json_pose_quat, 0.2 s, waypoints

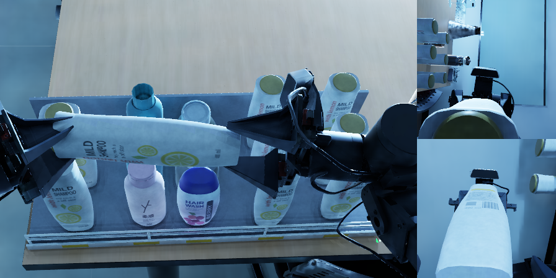R 323 -57 336, 10 99 2, 4 2 -100, 85. L 335 134 339, 51 -86 -2, -1 -2 100, 46. Camera 5 1 872, 52 -4 -85, -1 -100 4
{"right": {"position": [0.323, -0.057, 0.336], "rotation": [0.713, -0.699, 0.020, -0.050], "gripper": 0.085}, "left": {"position": [0.335, 0.134, 0.339], "rotation": [0.674, 0.690, 0.184, 0.192], "gripper": 0.046}}

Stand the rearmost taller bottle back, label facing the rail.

{"right": {"position": [0.316, -0.084, 0.325], "rotation": [0.709, -0.704, 0.029, -0.029]}, "left": {"position": [0.343, 0.142, 0.356], "rotation": [0.652, 0.706, 0.169, 0.218], "gripper": 0.002}}
